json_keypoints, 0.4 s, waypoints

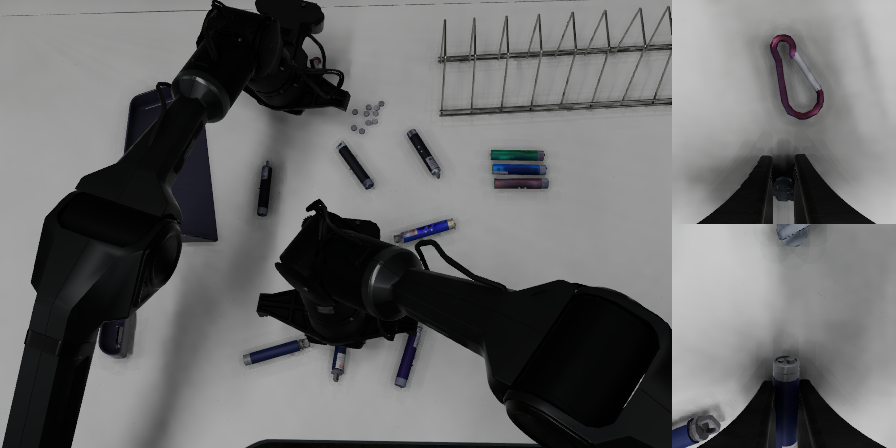R 253 49 12, 0 0 -100, -12 -99 0, 12. L 558 116 13, 31 -10 -95, -32 -95 0, 11. Camera 0 -18 863, 41 8 -91, 3 -100 -8
{"right": {"points": [253.3, 48.5, 132.2, 255.1, 64.2, 12.2, 251.2, 32.9, 12.2]}, "left": {"points": [521.3, 128.9, 126.5, 553.4, 101.7, 13.0, 563.3, 131.2, 13.0]}}

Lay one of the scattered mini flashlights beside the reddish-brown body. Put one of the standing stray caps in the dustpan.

{"right": {"points": [284.7, 31.9, 164.6, 277.3, 59.7, 47.6, 268.4, 41.9, 45.7]}, "left": {"points": [500.3, 148.5, 147.6, 532.4, 127.6, 33.5, 538.3, 146.7, 33.4]}}
